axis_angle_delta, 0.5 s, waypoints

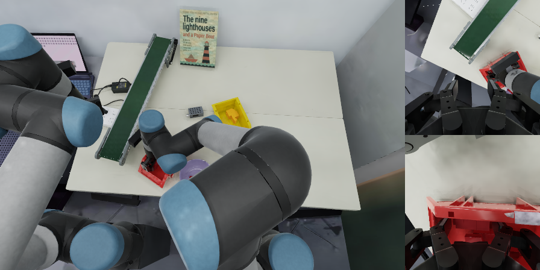R 306 172 31, -13 9 -99, 85 -50 -16, 64. L 311 313 340, -5 -5 -100, 46 -89 3, 48. Camera 31 -18 931, 41 1 -91, 5 -100 1

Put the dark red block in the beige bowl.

right position: 0.1 -0.1 -0.1; rotation: 0.28 -0.34 0.90 0.4; gripper: 2.4
left position: 0.0 0.0 0.0; rotation: 0.66 -0.43 0.62 0.5; gripper: 4.8
